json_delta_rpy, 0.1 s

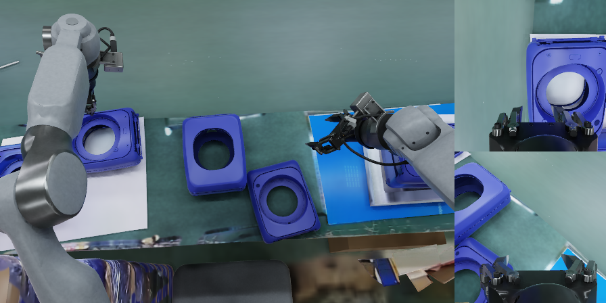R 517 -242 163, 35 37 -86, 73 -68 1, 87. L 638 367 138, -2 24 -97, -100 -9 -1, 48. Camera 182 14 1045, 32 -2 -95, -5 -100 0

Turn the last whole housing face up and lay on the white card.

{"right": {"position": {"x": 4.8, "y": 13.0, "z": -0.7}, "rotation": {"roll": -0.1, "pitch": 0.0, "yaw": 2.5}, "grip": 1.00}}
